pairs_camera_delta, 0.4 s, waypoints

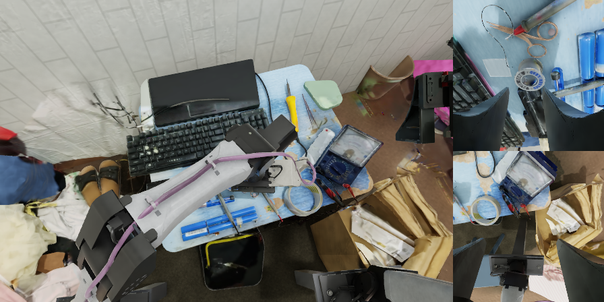R 347 -35 431, -6 -6 100, 100 -7 6, 87. L 37 72 652, 13 32 94, -4 95 -31, 41. Camera 697, 0 -40 -92

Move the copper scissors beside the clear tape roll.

L: position x=+16 y=+2 z=+5 rotation rx=-1.1 ry=+2.1 rz=+3.2 grip=-1
